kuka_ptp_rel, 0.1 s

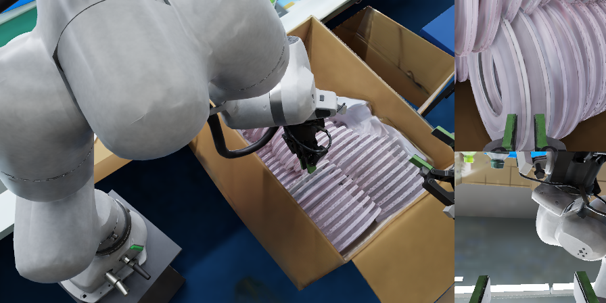R joints -16 17 6 -131 84 89 26, 504 -124 257, 9 100 0, -99 9 -14, 71. L joints -41 19 18 -135 -63 140 45, 427 43 47, -12 -48 -87, -20 -85 49, 19. Camera 35 -7 863, 33 26 -91, 62 -78 0

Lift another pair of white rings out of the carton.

R: GRIP(71.7)
L: PTP_REL {A1 0.00, A2 0.60, A3 -0.16, A4 0.16, A5 -0.98, A6 0.15, A7 0.90}
L: GRIP(18.8)
